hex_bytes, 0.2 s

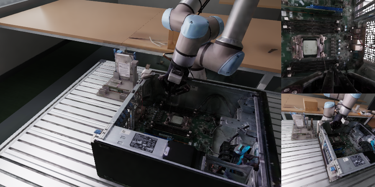R 115 500 671, -17 98 12, -92 -20 34, 2. Camera 604, 0 59 81, 100 -1 0

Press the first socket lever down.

8007847F3800800800FB2
